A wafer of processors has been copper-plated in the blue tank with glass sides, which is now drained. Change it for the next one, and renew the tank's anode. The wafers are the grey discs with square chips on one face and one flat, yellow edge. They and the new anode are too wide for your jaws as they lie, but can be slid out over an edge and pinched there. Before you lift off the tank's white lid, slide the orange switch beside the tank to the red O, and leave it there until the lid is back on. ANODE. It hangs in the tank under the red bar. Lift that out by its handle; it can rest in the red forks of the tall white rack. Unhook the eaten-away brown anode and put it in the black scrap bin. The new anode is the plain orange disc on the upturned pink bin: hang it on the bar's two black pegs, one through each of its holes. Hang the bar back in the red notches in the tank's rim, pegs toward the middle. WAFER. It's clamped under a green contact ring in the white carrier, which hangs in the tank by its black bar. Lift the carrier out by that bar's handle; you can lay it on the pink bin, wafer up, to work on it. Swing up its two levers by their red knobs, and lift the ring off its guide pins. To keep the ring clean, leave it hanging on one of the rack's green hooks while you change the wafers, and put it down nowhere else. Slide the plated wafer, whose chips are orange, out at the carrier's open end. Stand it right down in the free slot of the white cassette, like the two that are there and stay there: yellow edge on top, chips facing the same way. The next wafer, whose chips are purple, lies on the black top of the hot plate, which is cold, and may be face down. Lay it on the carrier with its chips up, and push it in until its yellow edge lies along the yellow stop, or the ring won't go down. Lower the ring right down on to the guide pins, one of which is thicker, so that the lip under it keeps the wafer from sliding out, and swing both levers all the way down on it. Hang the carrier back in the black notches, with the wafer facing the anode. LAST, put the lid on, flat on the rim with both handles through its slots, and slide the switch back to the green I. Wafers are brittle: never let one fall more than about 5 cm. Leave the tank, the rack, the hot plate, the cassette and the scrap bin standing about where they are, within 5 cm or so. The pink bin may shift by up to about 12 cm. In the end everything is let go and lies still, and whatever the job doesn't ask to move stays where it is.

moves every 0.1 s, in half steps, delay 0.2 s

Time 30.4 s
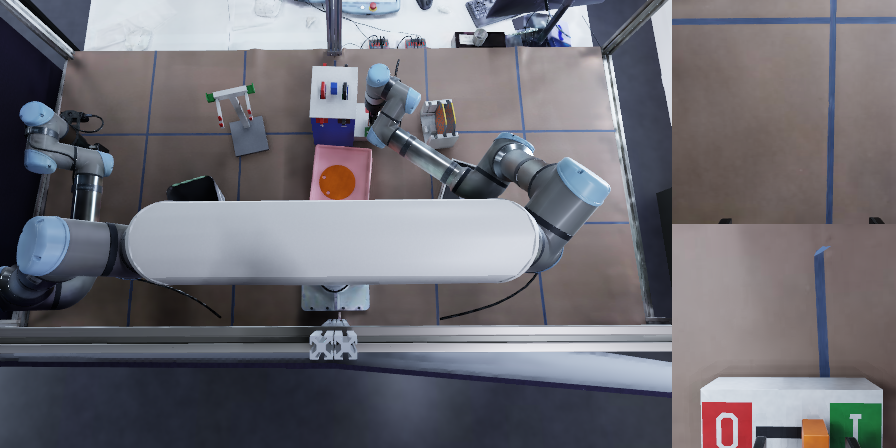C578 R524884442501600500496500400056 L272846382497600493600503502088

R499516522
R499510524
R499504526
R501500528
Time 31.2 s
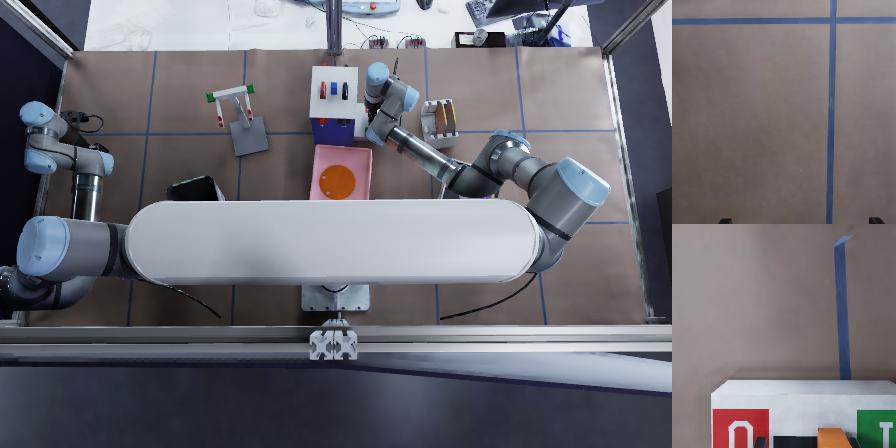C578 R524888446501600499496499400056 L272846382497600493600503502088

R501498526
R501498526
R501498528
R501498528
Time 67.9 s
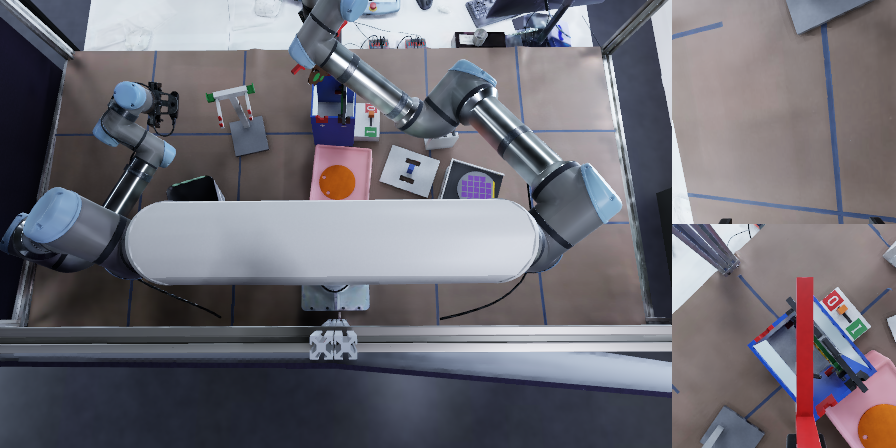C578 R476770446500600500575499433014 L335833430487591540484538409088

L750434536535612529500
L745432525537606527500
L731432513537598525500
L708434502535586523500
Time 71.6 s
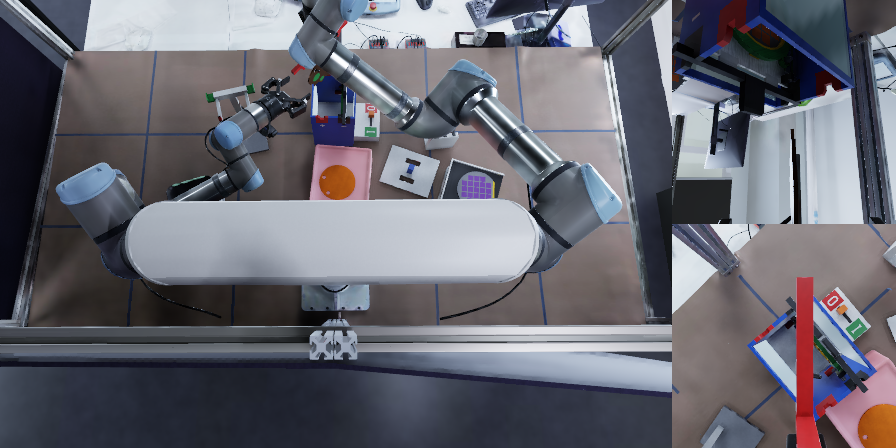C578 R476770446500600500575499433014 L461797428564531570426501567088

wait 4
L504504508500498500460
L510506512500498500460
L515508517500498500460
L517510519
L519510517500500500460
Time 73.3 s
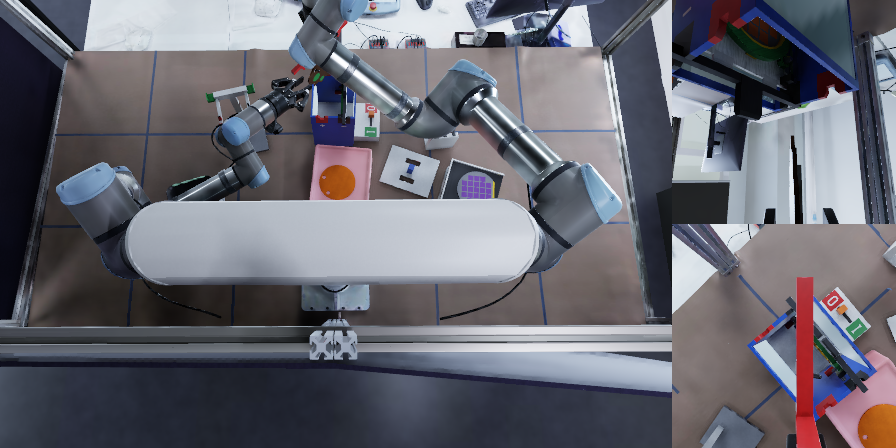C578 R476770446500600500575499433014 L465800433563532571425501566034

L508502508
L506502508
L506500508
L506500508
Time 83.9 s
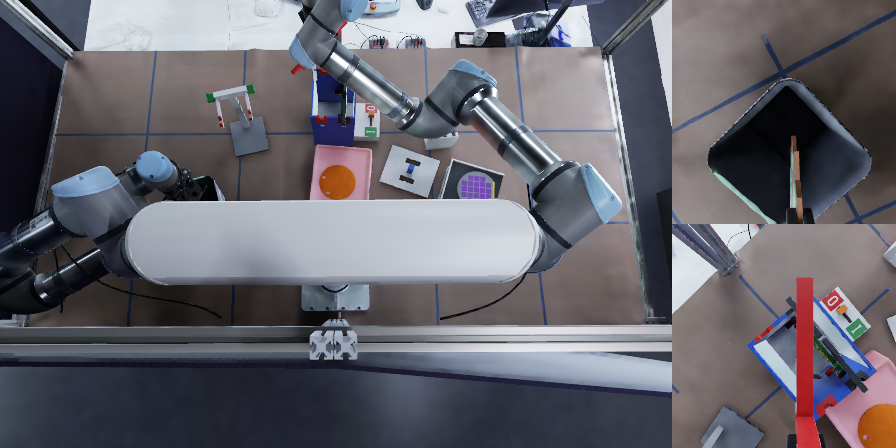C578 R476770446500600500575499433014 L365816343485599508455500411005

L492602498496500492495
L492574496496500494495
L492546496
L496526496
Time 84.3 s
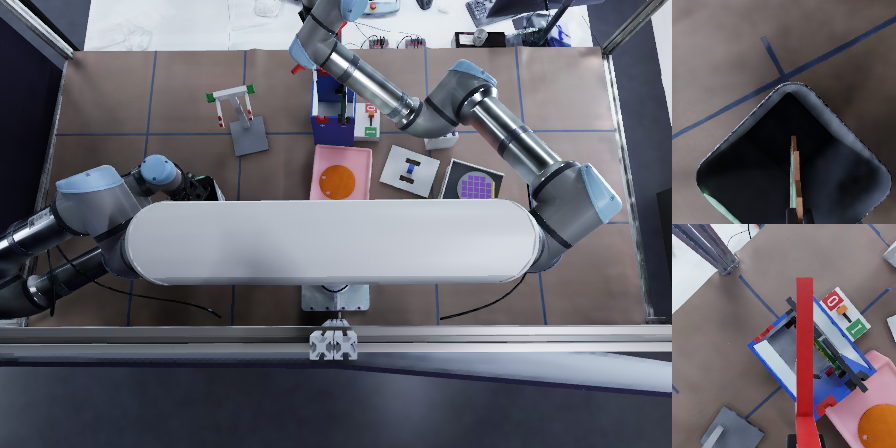C578 R476770446500600500575499433014 L365828344489599506455500411005

L496514498
L498508498
L498504498
hold
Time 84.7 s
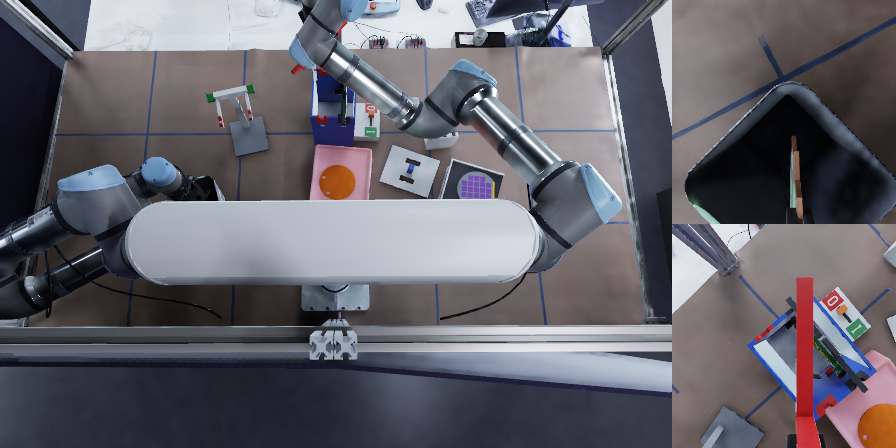C578 R476770446500600500575499433014 L364833343490599505455500411005

hold
L500524502
L500572506498500494495
L498620506496502490495
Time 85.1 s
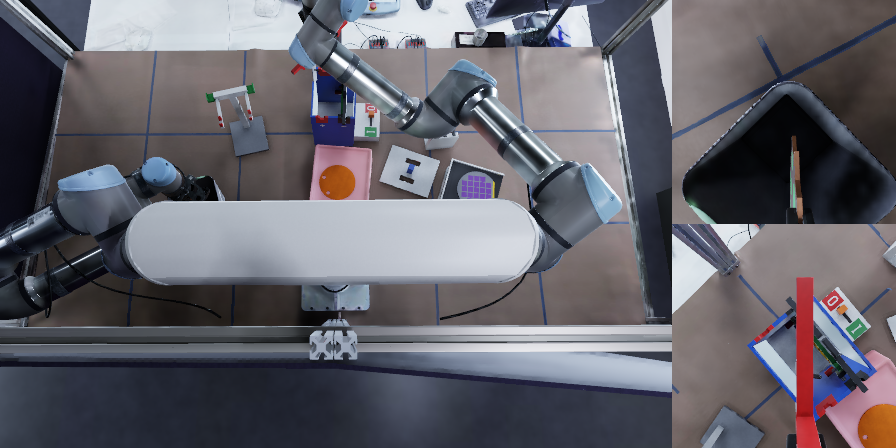C578 R476770446500600500575499433014 L364833343490599505455500411005

L496630504496502488495
L496604500496502490495
L496568498498500494495
L498538498
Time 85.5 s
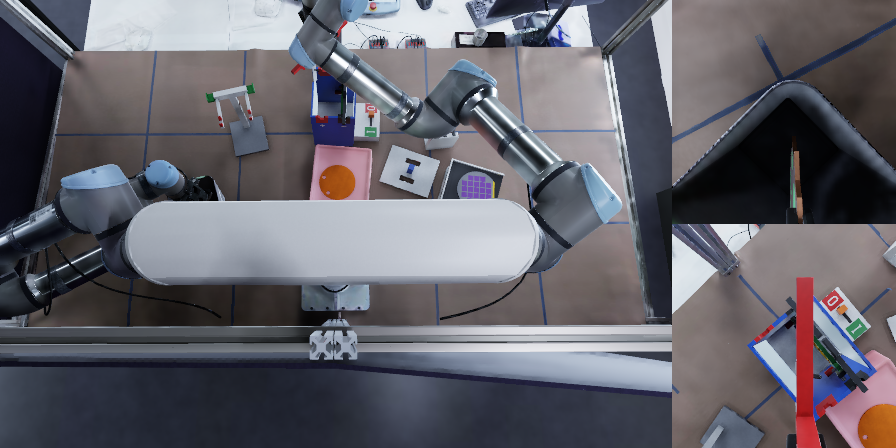C578 R476770446500600500575499433014 L364844344493600504455500411005

L498518500
L500508500
hold
hold
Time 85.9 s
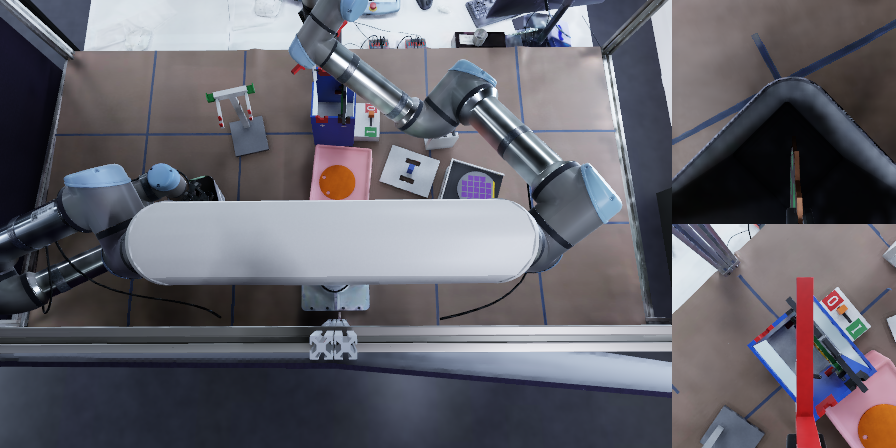C578 R476770446500600500575499433014 L364851343495600503455500411005

hold
L500520502498502498495
L498570504496502494495
L496618504494502490495
L498630504494502488495
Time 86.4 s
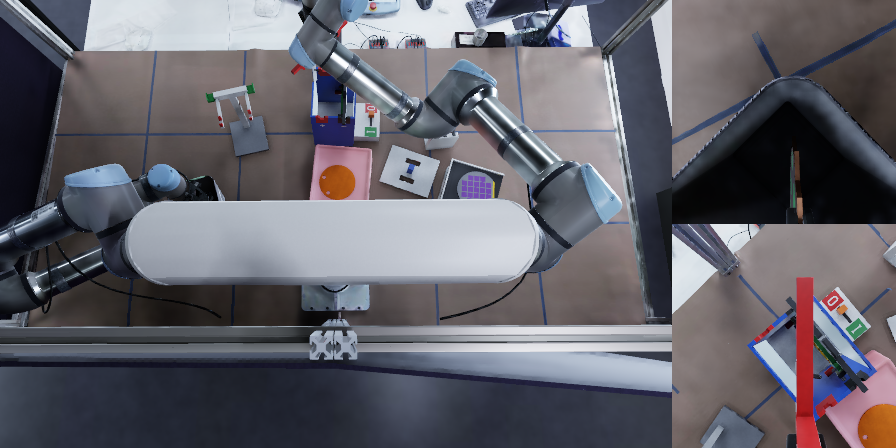C578 R476770446500600500575499433014 L364852343495600503455500411005

L498604502496500490495
L500570500498500494495
L500538500
L502518500
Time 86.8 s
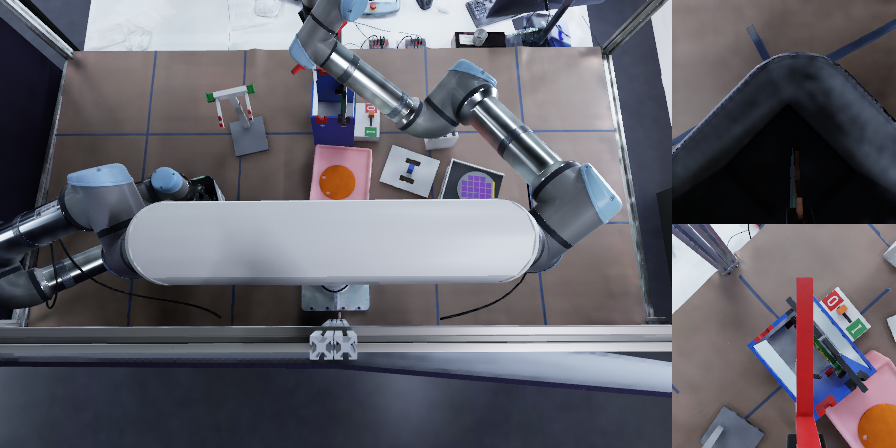C578 R476770446500600500575499433014 L363865344499600500454500411005

L502508500
hold
hold
hold
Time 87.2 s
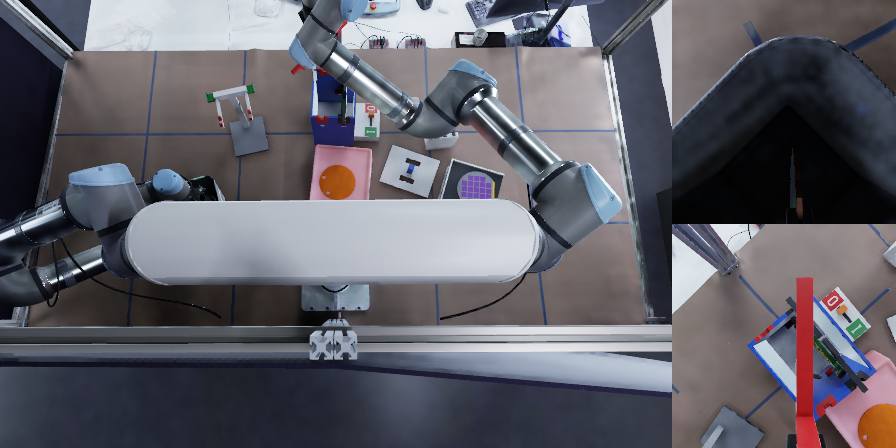C578 R476770446500600500575499433014 L363869344500600500454500411005

hold
L500498500500500500540
L500498500500500500540
L500498500500500500540
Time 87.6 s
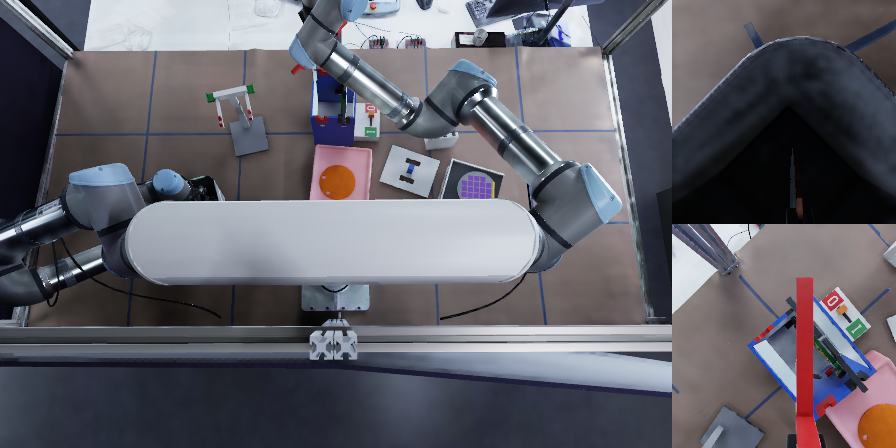C578 R476770446500600500575499433014 L363869344500600500454500411005

L500498500500500500540
L500498500500500500540
L500500500500500500540
L498500500500500500533
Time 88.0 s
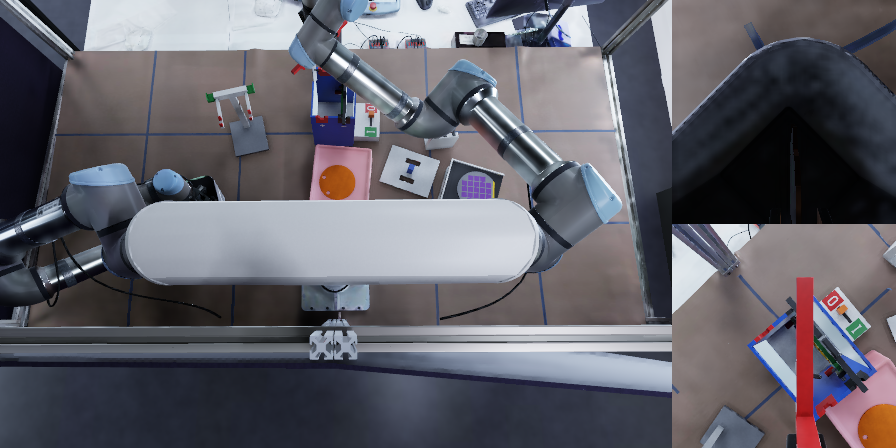C578 R476770446500600500575499433014 L363869344500600500454500411034

L498500500500500500529
L498500500500500500524
L498500500500500500513
hold
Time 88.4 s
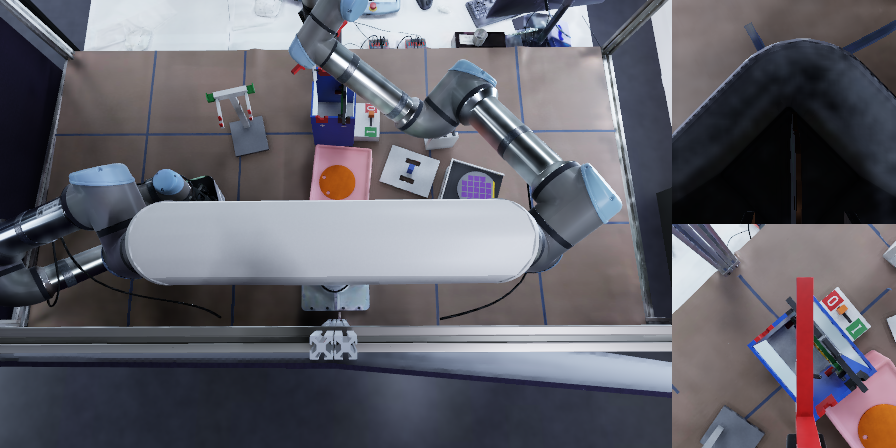C578 R476770446500600500575499433014 L363869344500600500454500411066

hold
hold
hold
hold
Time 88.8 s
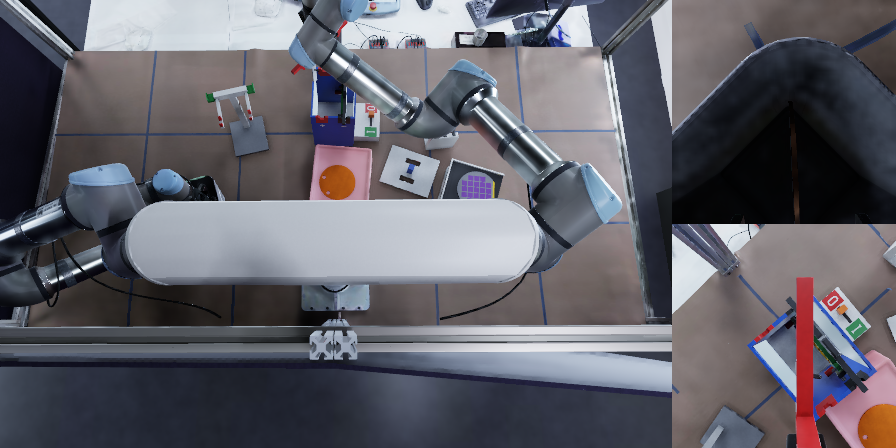C578 R476770446500600500575499433014 L363869344500600500454500411074

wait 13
L500464504
L500382508
L500300504
L500280498
L500320494
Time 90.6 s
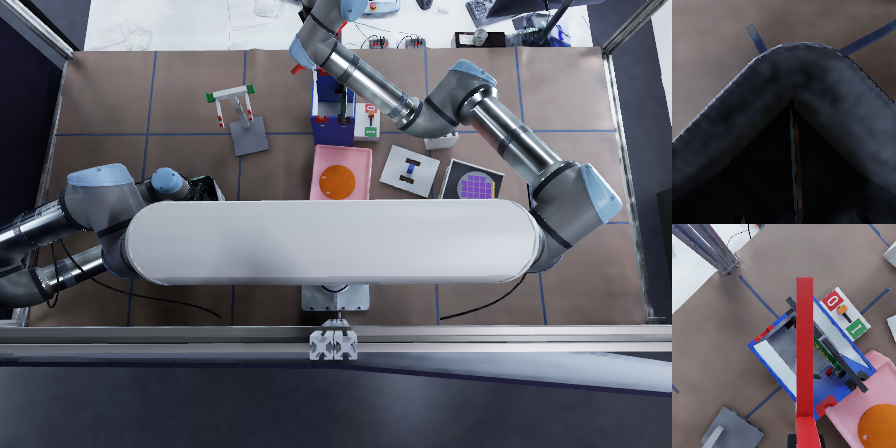C578 R476770446500600500575499433014 L363864344500600500454500411074

L500380492
L500432492
L500466496
L500484496
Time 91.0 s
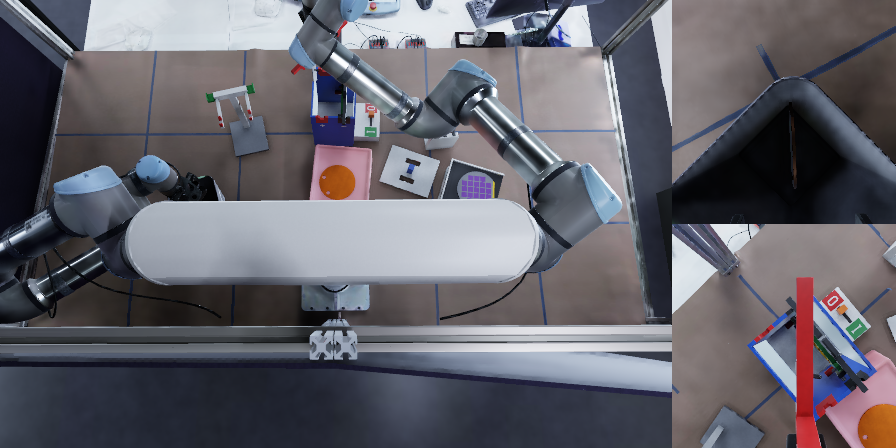C578 R476770446500600500575499433014 L363842344500600500454500411074

L500492498
hold
hold
hold
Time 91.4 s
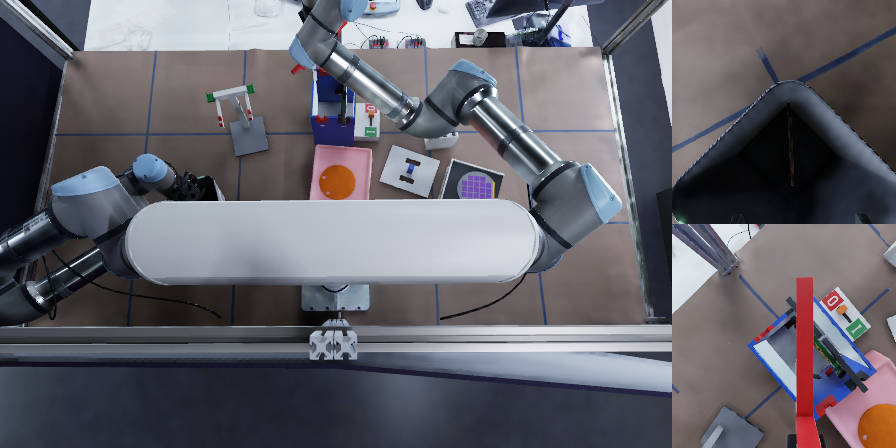C578 R476770446500600500575499433014 L363839344500600500454500411074

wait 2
L508506506500504500500
L531514519500516498500
L565524537502532496500
L608532558504552494500
L655538574506570490500
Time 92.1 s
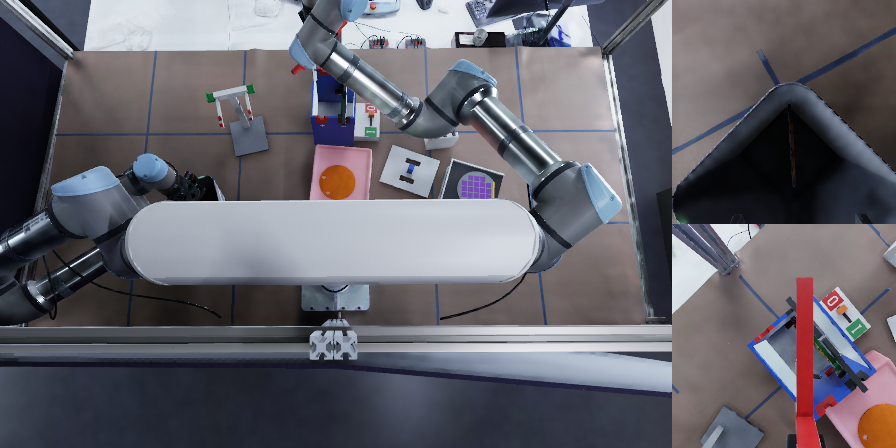C578 R476770446500600500575499433014 L364839344500600500452500412074

L697536582508584488500
L731528585507594486500
L753516580509598486500
L700506558508576490500
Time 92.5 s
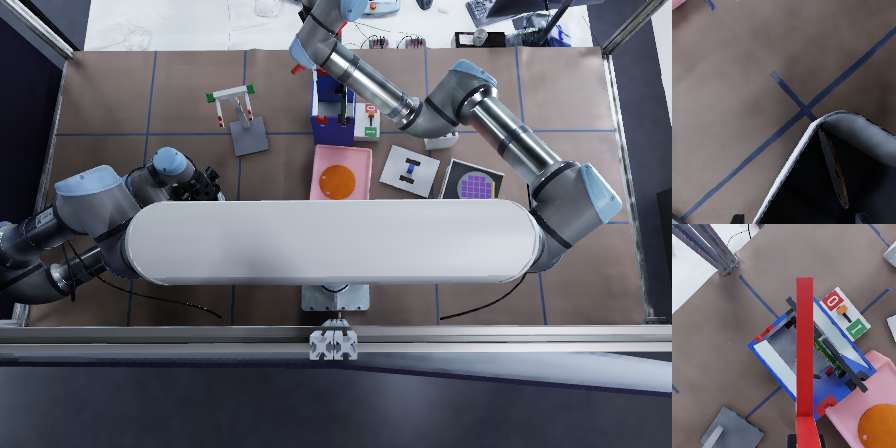C578 R476770446500600500575499433014 L380843352504600502431504427074

L700496548510572490500
L688486537510566490500
L675480529508560490500
L645480520508550492500
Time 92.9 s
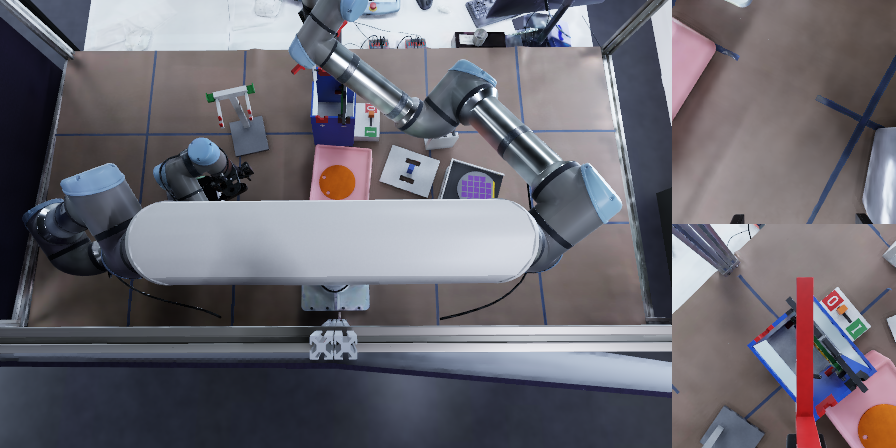C578 R476770446500600500575499433014 L407845361510599503411510456074

L601484512504534496500
L560490508502520498500
L532496503502510500500
L516498501
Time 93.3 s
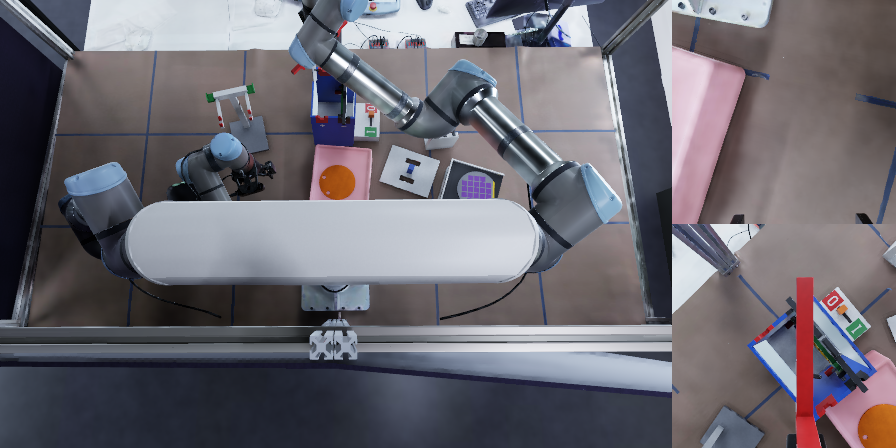C578 R476770446500600500575499433014 L424843364514599503404515476074

L508500500
hold
hold
hold
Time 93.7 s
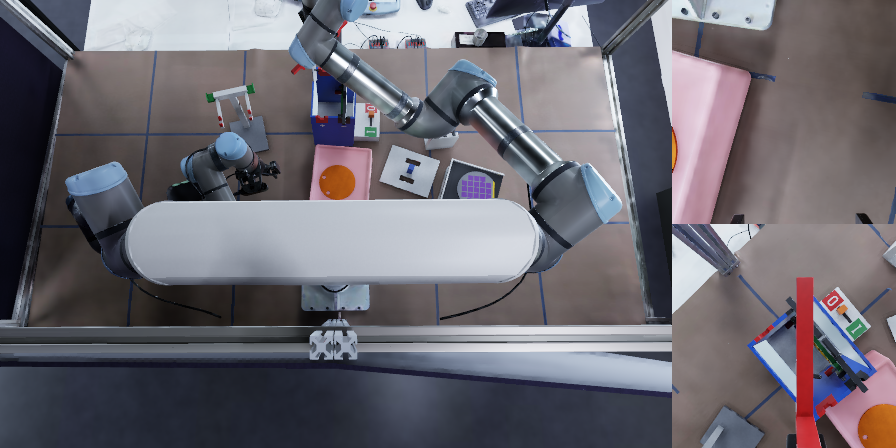C578 R476770446500600500575499433014 L427842364514599503403515479074

hold
L506504506
L525516521500504502500
L558530542500510504500
L597542564500516506500
L639550585500520510500
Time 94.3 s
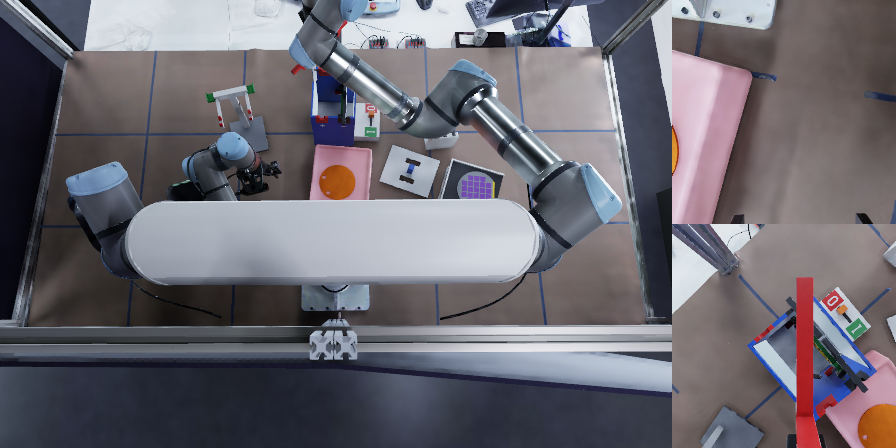C578 R476770446500600500575499433014 L429843365514599503403515480074

L678546599498524512500
L708534606499528514500
L730516607499530516500
L681504579498522512500
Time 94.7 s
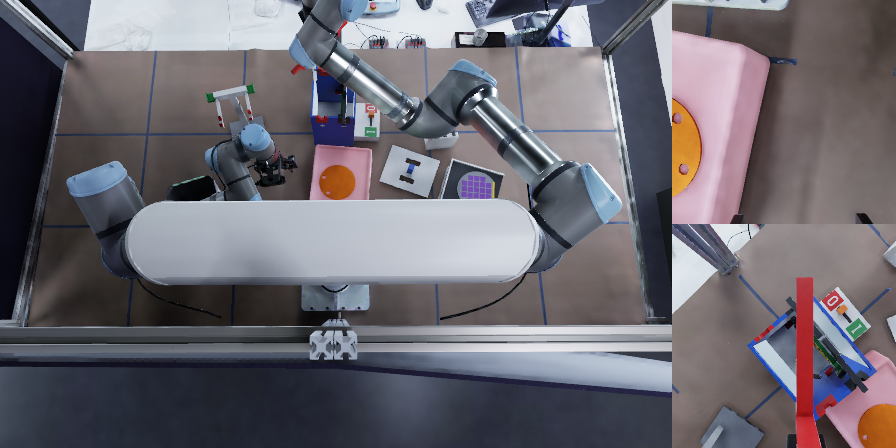C578 R476770446500600500575499433014 L443849374511599502401511488074

L685486571498522512500
L680470561498522512500
L678458555498522512500
L664450546498520510500
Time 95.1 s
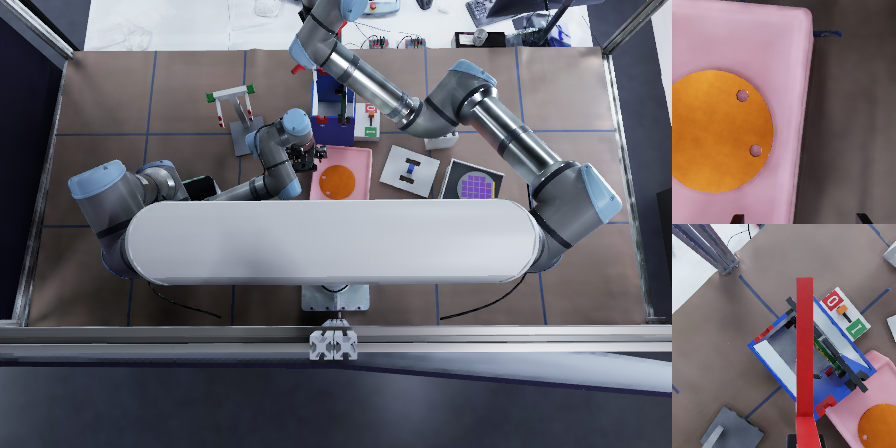C578 R476770446500600500575499433014 L467850385505600501400505498074

L627456533498516508500
L585466521500510504500
L550478510500506502500
L526488505
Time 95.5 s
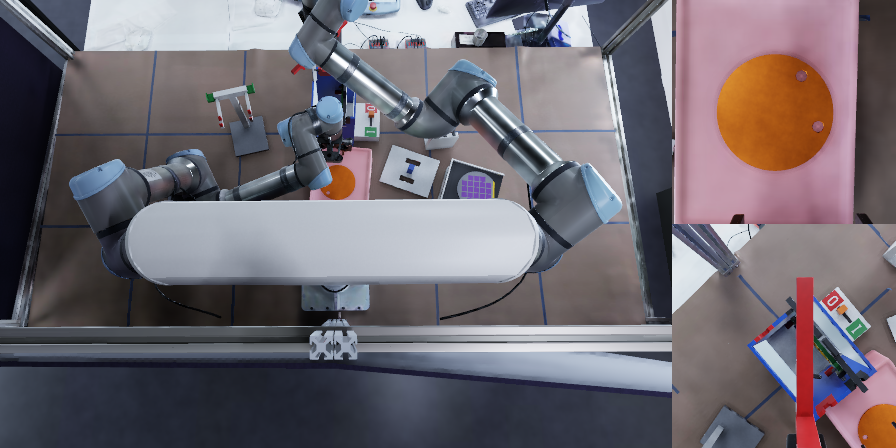C578 R476770446500600500575499433014 L487845391501600500400501506074

L512494502
L506498502
hold
hold
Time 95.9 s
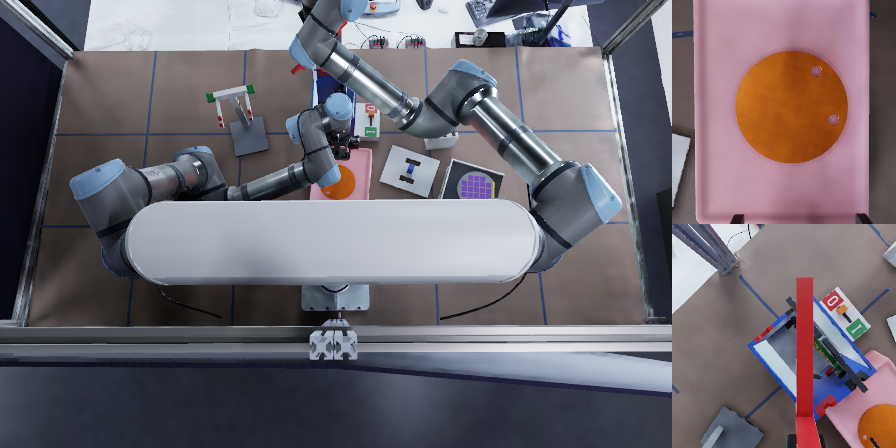C578 R476770446500600500575499433014 L491843391500600500400500508074

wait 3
L500534502
L502610502
L498686500
L492708496500498500500
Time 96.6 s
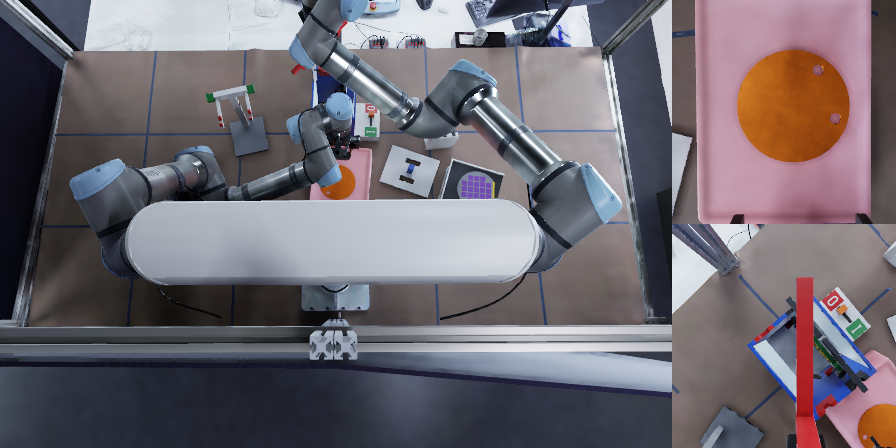C578 R476770446500600500575499433014 L492844392500600500400500508074

L490670494
L490616494
L492566496
L494534496
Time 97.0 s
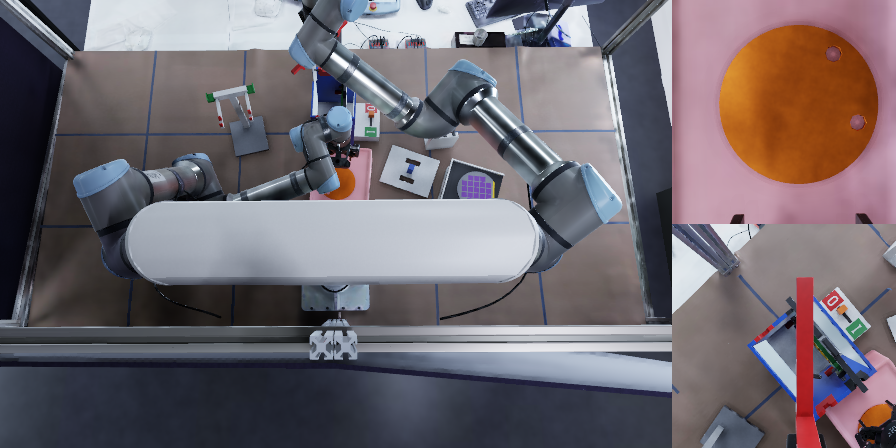C578 R476770446500600500575499433014 L492865392501600500400501508074

L496518498
L496510498
L496506498
L498502500
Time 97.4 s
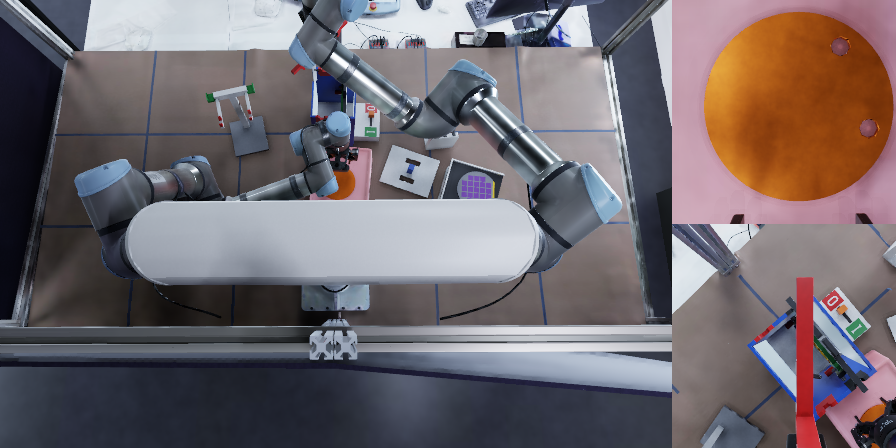C578 R476770446500600500575499433014 L491871391501600500400501508074

hold
hold
hold
hold
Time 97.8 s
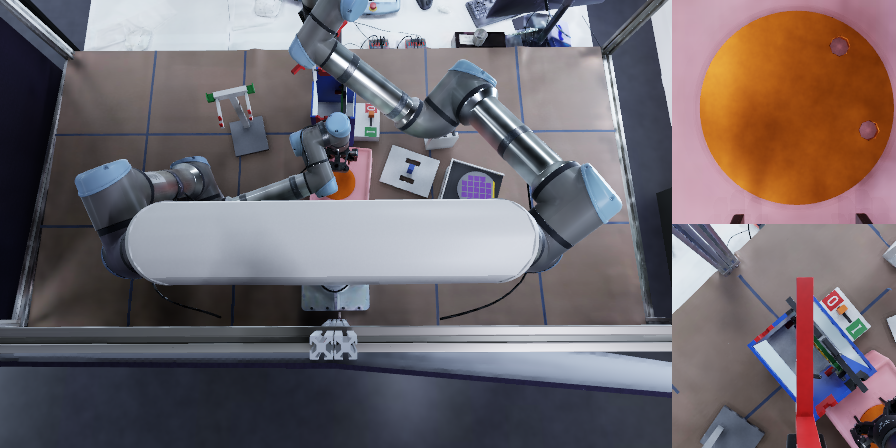C578 R476770446500600500575499433014 L491871391501600500400501508074

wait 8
L500512500
L500524500
L500534500
L500536498
L498534496
L498528494
L498522494
